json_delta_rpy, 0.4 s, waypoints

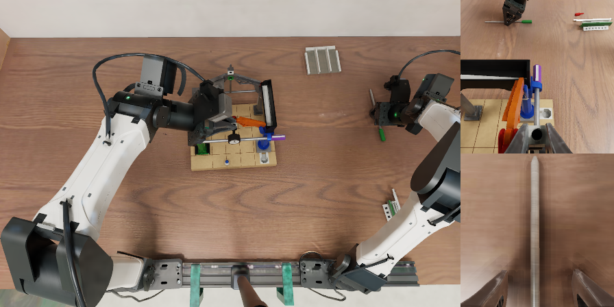R 467 -443 14, 50 3 -87, 2 -100 -3, 44. L 324 28 231, 7 -87 -49, -100 -8 0, 12. Camera 62 32 784, 33 -1 -94, 0 -100 0

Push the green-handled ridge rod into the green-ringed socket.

{"right": {"position": {"x": 6.0, "y": 3.3, "z": 1.0}, "rotation": {"roll": -1.4, "pitch": -0.1, "yaw": 0.5}}, "left": {"position": {"x": 0.1, "y": 0.0, "z": 0.1}, "grip": 0.00}}
